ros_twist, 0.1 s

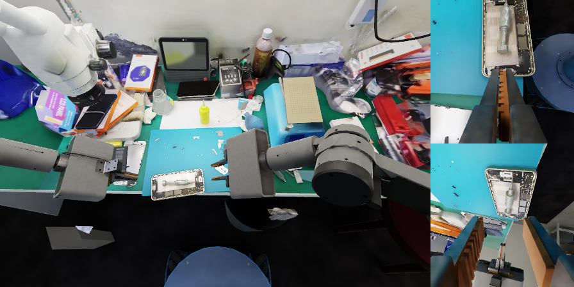R 450 8 113, 12 65 -75, -98 -7 -21, 27. L 440 233 90, 8 -64 -77, -99 -13 0, 0. Camera 280 -1 575, 48 3 -88, 2 -100 -2

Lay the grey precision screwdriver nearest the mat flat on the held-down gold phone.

right_twist: {linear: {x: 0.000, y: 0.000, z: 0.000}, angular: {x: 0.00, y: 0.00, z: 0.00}}
right_gripper: {position: 0.028}
left_twist: {linear: {x: 0.005, y: 0.017, z: 0.002}, angular: {x: -0.01, y: 0.00, z: 0.07}}
left_gripper: {position: 0.000}
